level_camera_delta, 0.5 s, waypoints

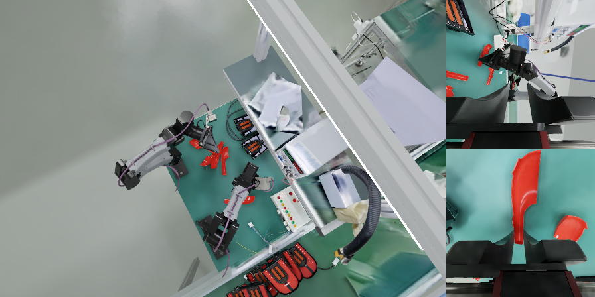R 124 1230 112, 35 93 14, -1 15 -99, 21. L -24 996 230, 93 15 -34, 10 -98 -17, 42. Camera 1252, 0 97 23, 100 0 0

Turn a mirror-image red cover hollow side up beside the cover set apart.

R507500499498501495479 L500501500500500500501
